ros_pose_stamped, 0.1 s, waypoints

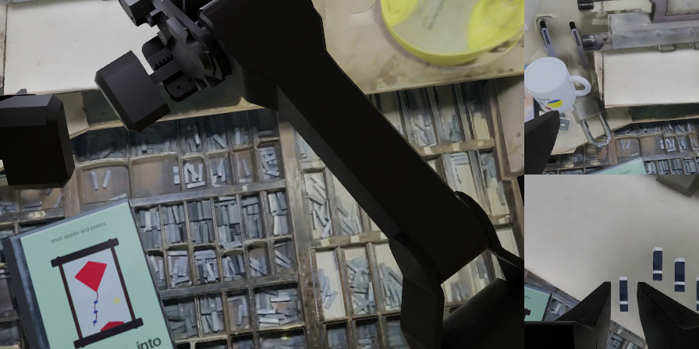R 454 64 147, 41 25 -88, 54 -84 1, 16. L 349 224 276, 76 -2 -65, -1 -100 2, 86. Camera 98 12 797, 33 -2 -94, -5 -100 0
right_pose: {position: {x: 0.4535, y: 0.0637, z: 0.1467}, orientation: {x: -0.929, y: -0.275, z: -0.238, w: 0.066}}
right_gripper: {position: 0.0159}
left_pose: {position: {x: 0.3495, y: 0.2243, z: 0.2763}, orientation: {x: 0.908, y: 0.000, z: 0.420, w: 0.011}}
left_gripper: {position: 0.0860}

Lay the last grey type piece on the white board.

right_pose: {position: {x: 0.4537, y: 0.0640, z: 0.1471}, orientation: {x: -0.928, y: -0.276, z: -0.240, w: 0.066}}
right_gripper: {position: 0.0113}
left_pose: {position: {x: 0.3496, y: 0.2242, z: 0.2768}, orientation: {x: 0.907, y: 0.000, z: 0.420, w: 0.011}}
